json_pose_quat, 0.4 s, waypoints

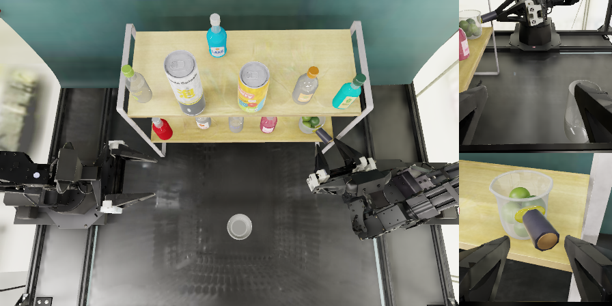R 89 -236 218, 95 26 -15, 26 -96 0, 44. L 1 178 290, 1 -100 -5, -100 -1 1, 68. Camera -117 -4 894, 27 2 -96, 0 -100 -2
{"right": {"position": [0.089, -0.236, 0.218], "rotation": [0.087, -0.751, -0.100, -0.647], "gripper": 0.044}, "left": {"position": [0.001, 0.178, 0.290], "rotation": [0.487, 0.518, -0.509, 0.485], "gripper": 0.068}}

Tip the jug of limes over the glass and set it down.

{"right": {"position": [0.110, -0.232, 0.212], "rotation": [0.071, -0.752, -0.095, -0.649]}, "left": {"rotation": [0.488, 0.518, -0.509, 0.485]}}
